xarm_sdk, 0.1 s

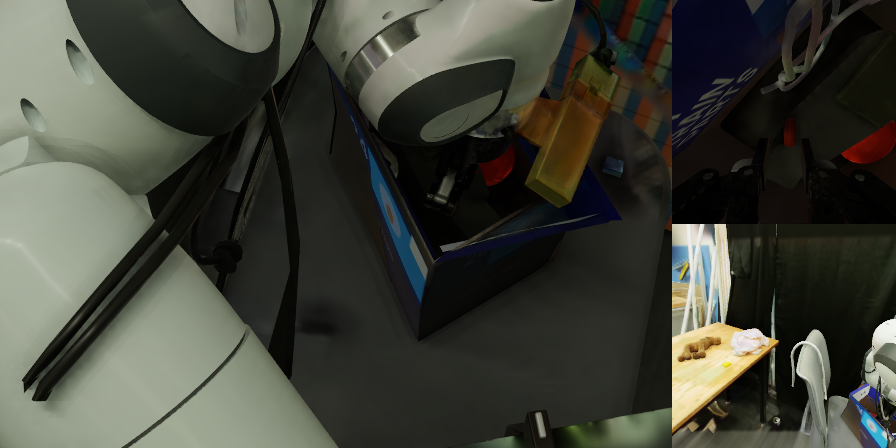R 485 -144 -242, -4 10 -99, 85 -52 -8, 28. Camera 0 23 810, 40 -5 -91, -14 -99 -1
arm.set_servo_cartesian([484.6, -144.1, -242.1, -175.2, -3.7, 58.1])
arm.set_gripper_position(272)

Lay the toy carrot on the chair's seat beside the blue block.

arm.set_servo_cartesian([490.1, -142.8, -258.1, -175.1, -4.3, 58.0])
arm.set_gripper_position(267)
